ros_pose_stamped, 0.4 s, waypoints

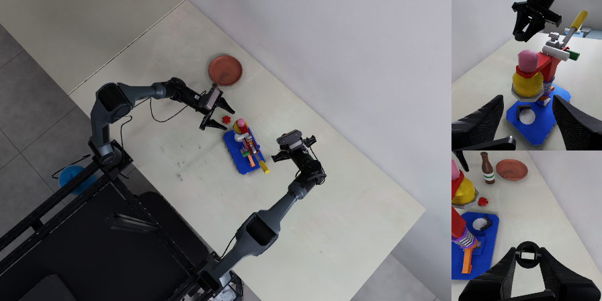R 516 -136 168, 31 67 -67, 94 -31 13, 31. L 415 71 157, 35 -86 -37, -93 -37 0, 66. Camera 105 -255 1337, 18 20 -96, 73 -68 0
right_pose: {position: {x: 0.5162, y: -0.1360, z: 0.1679}, orientation: {x: -0.724, y: -0.559, z: -0.359, w: 0.188}}
right_gripper: {position: 0.0312}
left_pose: {position: {x: 0.4151, y: 0.0713, z: 0.1573}, orientation: {x: 0.684, y: -0.465, z: 0.467, w: 0.314}}
left_gripper: {position: 0.0657}

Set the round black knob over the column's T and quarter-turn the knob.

right_pose: {position: {x: 0.4626, y: -0.0724, z: 0.2376}, orientation: {x: -0.713, y: -0.572, z: -0.348, w: 0.208}}
right_gripper: {position: 0.0000}
left_pose: {position: {x: 0.4152, y: 0.0711, z: 0.1572}, orientation: {x: 0.684, y: -0.465, z: 0.467, w: 0.314}}
